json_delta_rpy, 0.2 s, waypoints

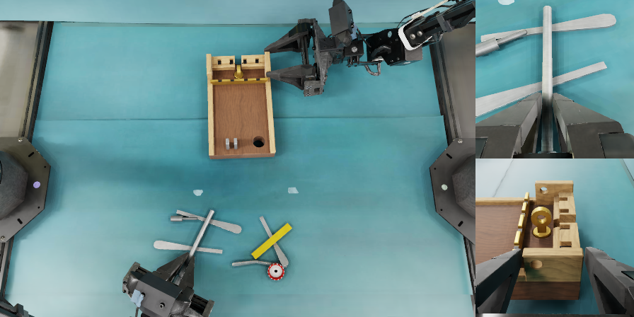R 258 -64 51, -5 99 -14, 100 5 -1, 45. L -131 93 13, 75 -34 -56, -42 -91 0, 7. Camera -134 -1 685, 28 1 -96, 1 -100 0

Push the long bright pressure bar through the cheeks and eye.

{"right": {"position": {"x": 0.8, "y": -0.5, "z": 0.6}, "rotation": {"roll": -0.5, "pitch": -0.2, "yaw": 0.2}, "grip": 0.00}, "left": {"position": {"x": 9.9, "y": 3.4, "z": 34.7}, "rotation": {"roll": -0.1, "pitch": 0.2, "yaw": -0.3}, "grip": 0.00}}
